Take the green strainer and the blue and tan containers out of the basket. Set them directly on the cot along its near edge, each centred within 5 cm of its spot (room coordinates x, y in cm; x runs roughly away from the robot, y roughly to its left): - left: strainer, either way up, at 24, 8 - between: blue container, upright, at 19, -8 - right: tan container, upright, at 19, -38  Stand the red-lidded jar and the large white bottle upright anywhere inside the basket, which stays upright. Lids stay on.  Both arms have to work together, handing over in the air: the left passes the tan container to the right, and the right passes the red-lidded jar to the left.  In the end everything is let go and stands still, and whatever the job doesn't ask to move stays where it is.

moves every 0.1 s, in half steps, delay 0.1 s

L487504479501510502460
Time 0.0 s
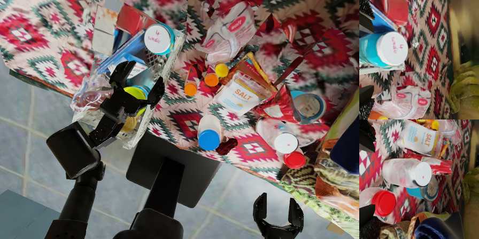C613 R569647134510560580599500488082e514605017 L459646240539559571587503450082e391636141

L476510458500520504460
L462516446499524509460
L463516442499526509464e380440468
L460518441500526511481e381426463
L459522439500526511491
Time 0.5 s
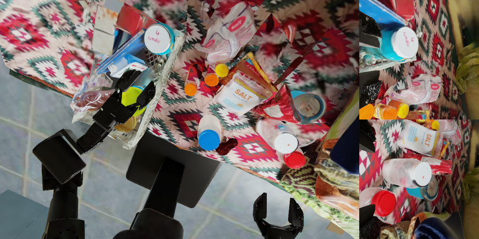C613 R569647134510560580599500488082e514605017 L453647229549560563575507434036e371627136

L459520439499526509500
L457520438498526510500
L457520440498526512500
L459520439500528511500
L459520439499528509500
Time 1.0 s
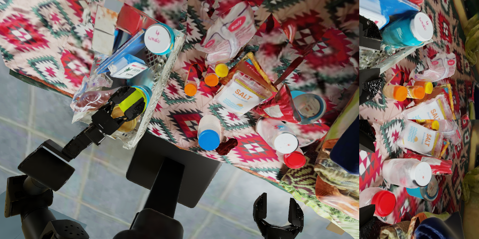C613 R569647134510560580599500488082e514605017 L444651214559564549556512418030e352608124

L458522437499526509500
L459522439499526509500
L459522439498526510500
L471516467499512507500
L474516474500510506500
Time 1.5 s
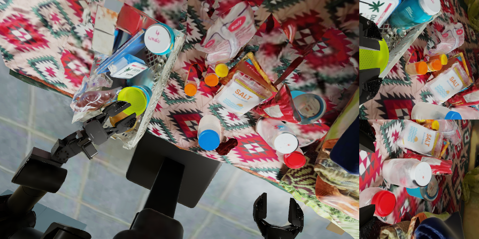C613 R569647134510560580599500488082e514605017 L435655200565568534534515407030e345593112

L475516467500516504500
L471520467498516505500
L481512482500508504500
L486510486499506503500
L487510484499508503500
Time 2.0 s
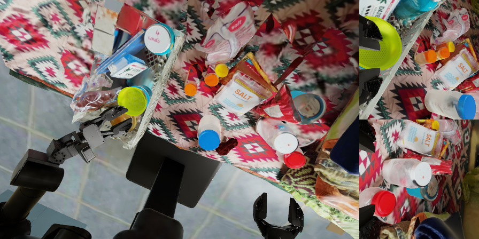C613 R569647134510560580599500488082e514605017 L431658193566570527522516404030e344588108

L484512487500508504500
L486510488501506502500
L487510490501506502500
L488510488499506503500
L489508489
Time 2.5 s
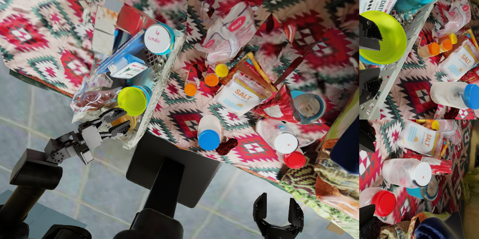C613 R569647134510560580599500488082e514605017 L428660190566571523516516403030e343586106

L490508491499504503500
L493506494
hold
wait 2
L510514502
L520528507502502499500
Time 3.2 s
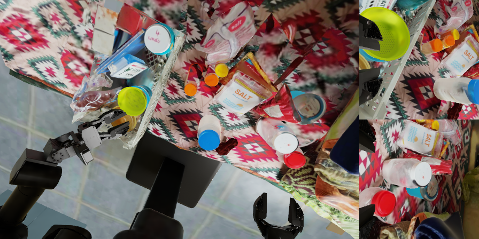C613 R569647134510560580599500488082e514605017 L427662189566572521513516402030e343586107

L525532507
L522528506
L519520505
L518518506
L513512505
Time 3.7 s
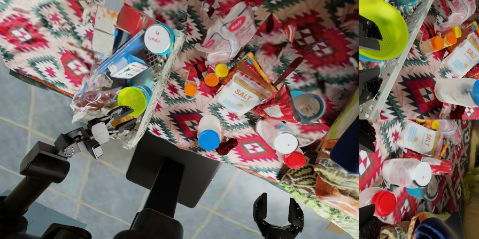C613 R569647134510560580599500488082e514605017 L432668190566572521513517402030e343588113

L508508503
L503504503500500500470
L501504502500500500470
L501502502500500500479
L501500502500500500495
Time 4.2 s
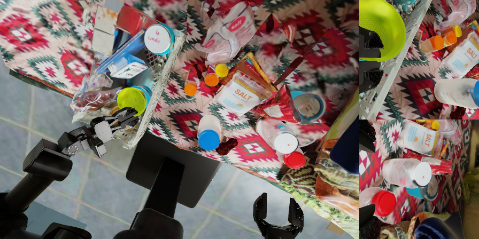C613 R569647134510560580599500488082e514605017 L433669191567572521512517402004e343589115

hold
hold
L500484500
L500466500
L502440499
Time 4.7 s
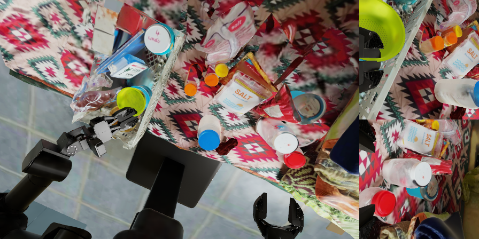C613 R569647134510560580599500488082e514605017 L433668191566572520512516402004e343589115

L503424501
L502448504
L502480504
hold
hold
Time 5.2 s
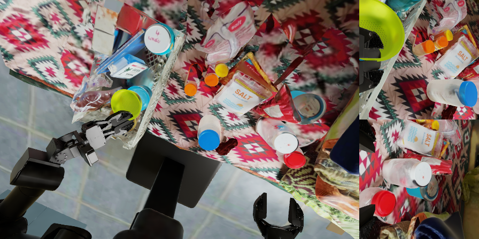C613 R569647134510560580599500488082e514605017 L433657191566572521512517402004e343587111

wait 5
L510482492
L519466483500502496497
L536474467501504491497
L545490457502506490497
L553498450500508489497
L553500450500506489497
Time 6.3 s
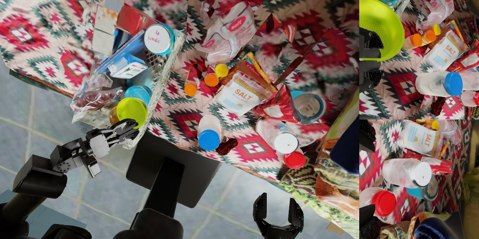C613 R569647134510560580599500488082e514605017 L441652184571568519510517402003e343587108

L554500449502506490497
L555498444500508489497
L553498445500508489497
L553498450502508488497
L554506447501506491497
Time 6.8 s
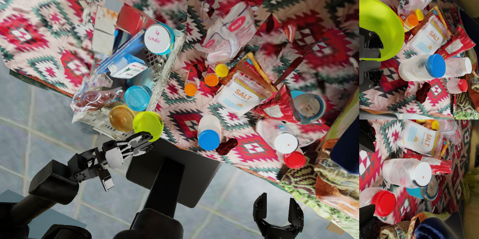C613 R569647134510560580599500488082e514605017 L455652172578560516507518402003e343587108

L552512448499504492497
L547526452498500496497
L540542461498496501497e499522544
L529556471499490507497e504530540
L516568480498486512497
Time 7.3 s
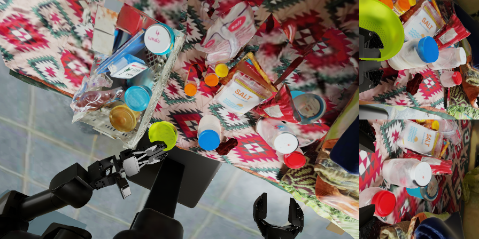C613 R569647134510560580599500488082e514605017 L466658161579558518509518402003e344591113

L509570485496486512497
L507570491496486512497
L507570495498484512497
L507566495498484512497
L507542495499490507497
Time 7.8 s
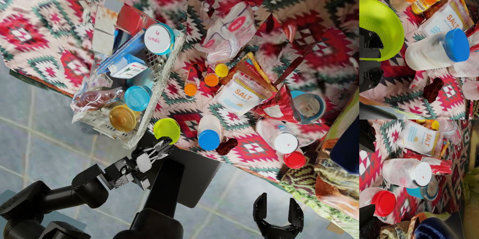C613 R569647134510560580599500488082e514605017 L467677159569567527521517404003e349603114

L506532498499492507497
L503536501499492509497
L504534498500492506497
L503528501500494504497
L500520500
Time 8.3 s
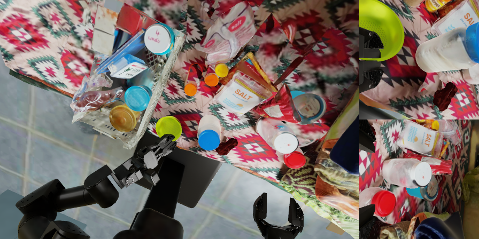C613 R569647134510560580599500488082e514605017 L468685158562572531528518405003e355610110

L501514502
L501514502501498502497
L501516502
L501516502
L499516503
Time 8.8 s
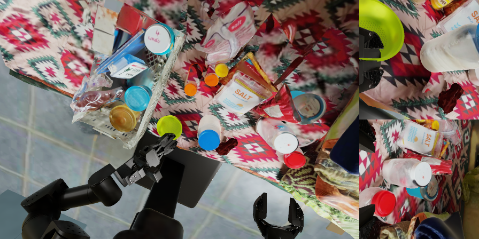C613 R569647134510560580599500488082e514605017 L468689157561573532529517406003e357612109

L500514504
L498512501501498502521
L496510500501498502521
L498506501501500502517
L498504501501500502508
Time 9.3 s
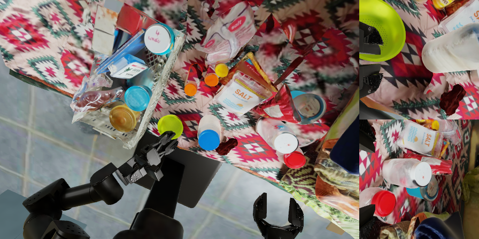C613 R569647134510560580599500488082e514605017 L468691158560573533530518406019e357613109

hold
hold
hold
R480494510506490493460 L484482494
R461488521511480485460 L468462485500502500500
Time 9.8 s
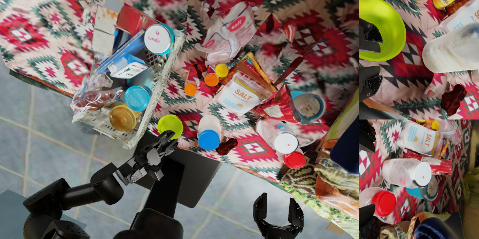C613 R569646135509559580599498490081e514603016 L467691158560573533530518406023e356612110

R446494521511476485460e515436468 L461448490504514498500
R444494521511474485467e532434467 L462444503510524498500
R445496519510472483483 L466444517514530498500
R446494521512474482492 L471448519516534497500
R446494521515472483500e539470490 L473452522516536497500
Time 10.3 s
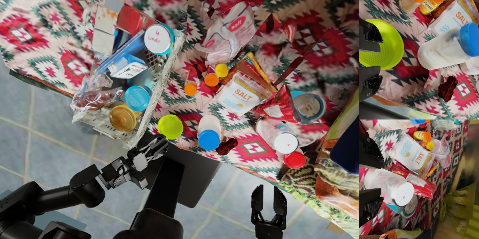C613 R557642141500548588597480511033e518593011 L459678159567569528513526404023e345595118

R446492521515470483500e552474494 L472454521514536498500
R449496519513470479500 L468456522515534500500
R450492521513472479500 L466456523517534499500
R453490522516472480500 L465456525517532499500
R454488524516472480500 L462458529518532501500
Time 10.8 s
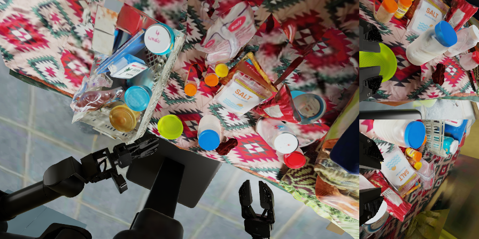C613 R544639147484537591586459532031e527590010 L454664164576563513483539410023e339578124

R455490523515472479500 L459462530520532500500
R455488523515472479500 L455466532520532502500
R455488523516472480500 L449474528519530505506
R456488525516470480500 L448476526521530504506
R456488525515470479500 L443484524519528505505
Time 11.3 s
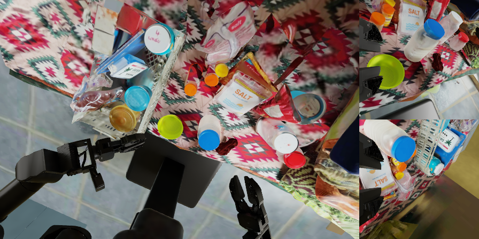C613 R531636153466530589565439545031e538595015 L443655170578563500457553427026e339573121

R457488522517472478500 L439488526520526507500
R455488523517472478500 L435494525523526508500
R455488523515472479500 L432498524523526508500
R454484524516470480500 L431500522521526509500
R454486524516470480500 L431500522524526510500
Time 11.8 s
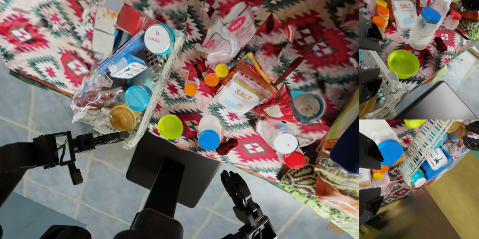C613 R518632159447526581536420549031e552602025 L425653175572569493437562453029e339573122

R454488526517470478500 L431498522524526510500
R452486525517470478500 L432496524523526508500
R452484525517472478500 L432498524523526508500
R450484525515472479500 L432498524523526508500
R450486525515472479500 L434498523523526508500
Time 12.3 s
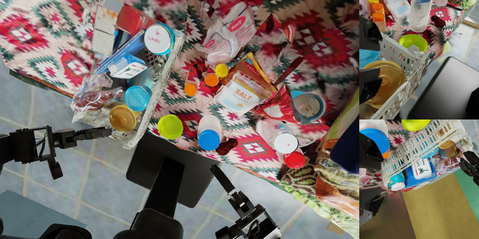C613 R507629164434527570509410543031e565606038 L409653178566575490425563481029e339575125

R450486525515472479500 L435496525524526510500
R452486525514472481500 L441506525523524508500
R452486525514474481500 L447516524522524506500
R465490519512482486500 L472534516513514505500
R477490512508488492500 L496538512507506501500e502506504
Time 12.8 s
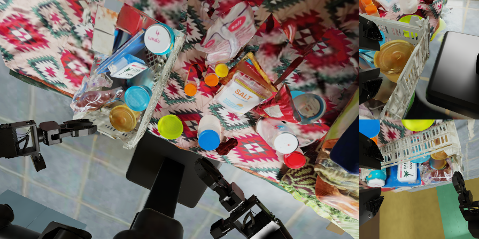C613 R495626170424532557484406531031e574610055 L394656182558581491419558509029e340582127

R486496508502494495500 L505536502e496486502
R493498505 L502532495
L506526493
L507522495
L506516500e494472507
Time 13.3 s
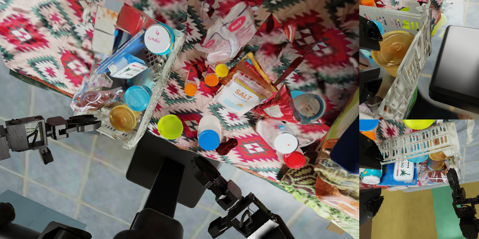C613 R493626171423533554480406528031e574612060 L394664183557581491419558512029e340583128

L506512500e492464508
L501514491
L501512493
L502510495
L503510497e498482505
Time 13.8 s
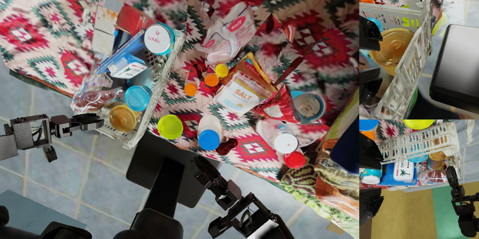C613 R493626171423533554480406528031e574612060 L395667184557581491419558512029e340579129

L504510498e496480506
L500506494
L500502496
hold
hold
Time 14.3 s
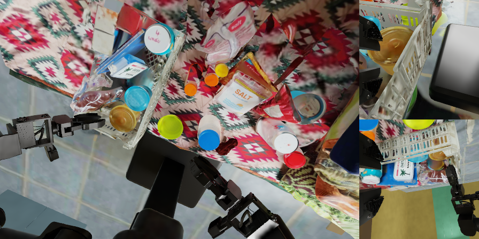C613 R493626171423533554480406528031e574612060 L396669183557581491419558512029e339577131

L513516495
L526530494
L526534489
L523532493
L520526496
L516522496
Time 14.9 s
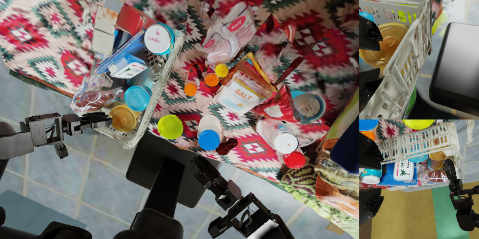C613 R493626171423533554480406528031e574612060 L400676182557581491419558512029e340578132

L510516498
L508512499
L504506500503502501470
L503502501503502501470
L501502502500500500477
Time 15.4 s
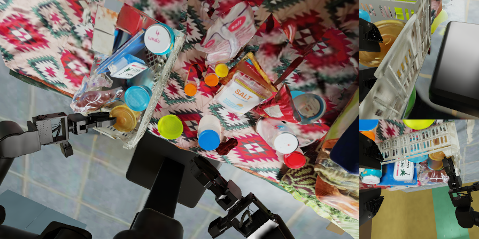C613 R493626171423533554480406528031e574612060 L403679182557582491419558513024e340578134

L500502500500500500477
L498492501500500500477
L498484501
L498478501
L498480501500500500480
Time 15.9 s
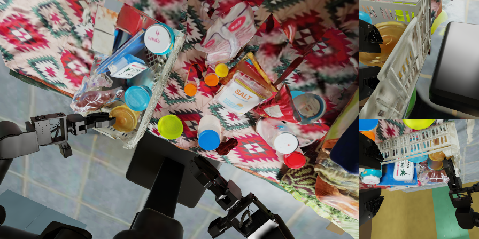C613 R493626171423533554480406528031e574612060 L403677182557582491419558513020e340578133

L498476501500500500482
L498472501500500500483
L498470501500500500485
L498472501500500500486
L498468501500500500488
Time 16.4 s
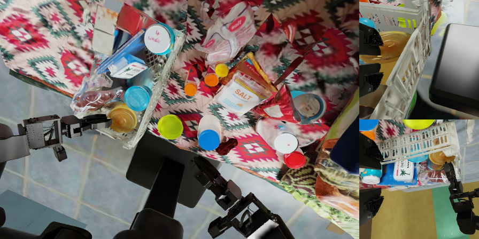C613 R493626171423533554480406528031e574612060 L402670182557582491419557513012e339577131

L498464501499500498489
L500462500501500497490
L498464501502498499490
L500478500
L503492501e498488505
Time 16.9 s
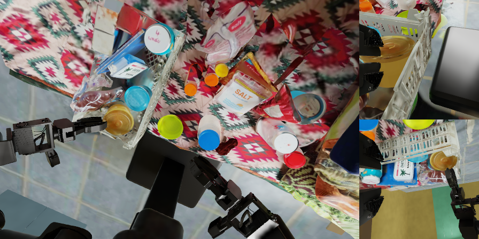C613 R493626171423533554480406528031e574612060 L401663182557582492419557513011e339576129

L502498499e499488507
hold
hold
L504498500
L503498501
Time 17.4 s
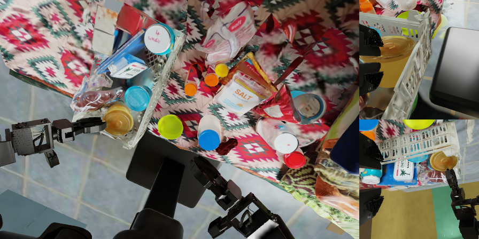C613 R493626171423533554480406528031e574612060 L401662182557582492419557513010e339574128

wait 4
L500472500499496492490
L502446499498492486490
L499418503500486478490
L502402504500484474490
L515410505501484478490e499468466
L532426504500486480491e498462475
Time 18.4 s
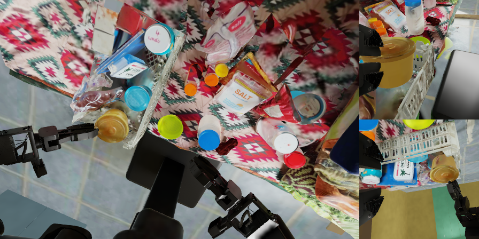C613 R493626171423533554480406528031e574612060 L403644182571571497430571505010e339573122

L547450498498492486491
L554468499498494490491
L560480499500496494491
L562488498500498496491
L566490496498498494491
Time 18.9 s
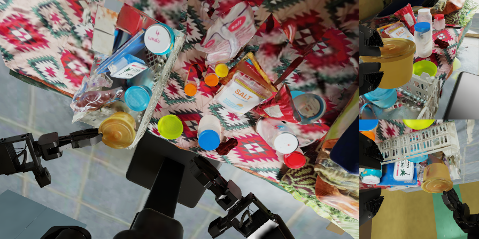C613 R493626171423533554480406528031e574612060 L416633184578563503437578501010e339567119

L566490496498498494491
L566490496498498494491
L566490498500498494491
L568490497500498494491
L568490496
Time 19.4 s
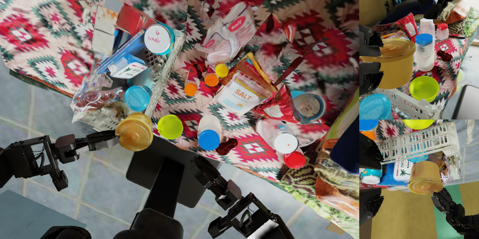C613 R493626171423533554480406528031e574612060 L433630184581559505441581498010e338567122

L568490496498498494491
L566490496500498494491
L559492497500498496491
L553490497500500496491
L542492497498500496491
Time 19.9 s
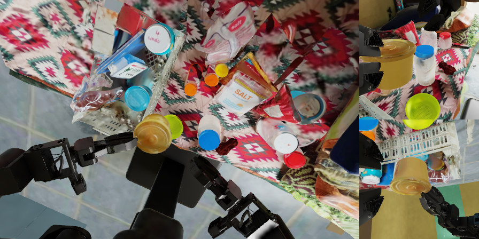C613 R493626171423533554480406528031e574612060 L449628185583555507445583497010e338568128

L523494499
L519496499
L522496500501498497491
L523494497
L519496499
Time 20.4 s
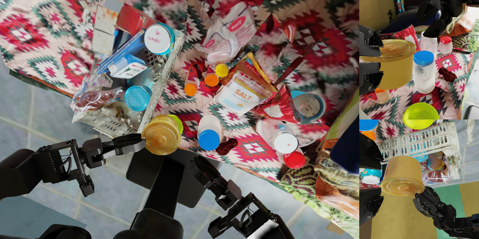C613 R493626171423533554480406528031e574612060 L455627185584554508446584496009e339568132

L515496500
L515496500
L517496499499500498491
L514496498
L508498499
